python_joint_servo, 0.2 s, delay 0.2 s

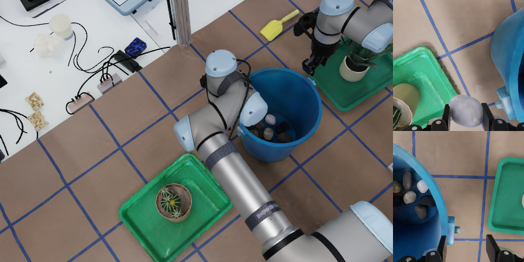R joints 101 -85 86 -89 -92 8, 491 -156 315, -5 -4 -100, 4 -100 4, 50. L joints -96 -101 -83 -94 93 18, 523 203 293, -12 7 -99, -41 -91 -1, 39. Camera 158 520 1454, 32 -20 -93, -61 -79 -4
right.servo_j([1.754, -1.486, 1.504, -1.549, -1.599, 0.147])
right.gripper.move(0.050)
left.servo_j([-1.673, -1.757, -1.442, -1.640, 1.624, 0.307])
left.gripper.move(0.039)

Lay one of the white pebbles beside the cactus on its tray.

right.servo_j([1.827, -1.431, 1.451, -1.503, -1.611, 0.143])
right.gripper.move(0.049)
left.servo_j([-1.639, -1.767, -1.490, -1.600, 1.647, 0.386])
left.gripper.move(0.000)
